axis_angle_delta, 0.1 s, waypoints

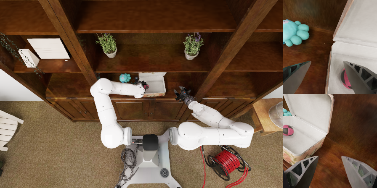R 476 -268 147, 86 34 -37, 46 -83 32, 45. L 578 83 98, 71 2 -71, 16 -98 13, 61. Camera -187 41 1264, 49 1 -87, 0 -100 -1

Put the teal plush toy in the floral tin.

right position: 0.0 0.0 0.0; rotation: 0.88 0.24 -0.41 0.4; gripper: 4.5
left position: 1.0 2.6 -0.3; rotation: 0.17 -0.15 -0.97 0.6; gripper: 6.2
